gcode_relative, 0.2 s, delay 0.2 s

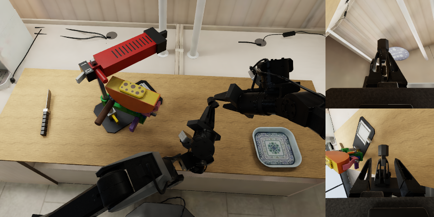R 413 -154 233, 45 53 -72, -14 -75 -65, 41. L 404 -127 201, 96 -26 7, 16 75 64, 8. Camera 40 -6 774, 53 4 -85, 7 -100 0

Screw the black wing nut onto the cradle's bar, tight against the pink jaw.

T1 G91 G1 X0.0 Y0.0 Z0.0 A0.0 B0.0 C0.0 S41.8
T2 G91 G1 X0.3 Y0.1 Z0.4 A0.0 B0.0 C0.0 S0.0
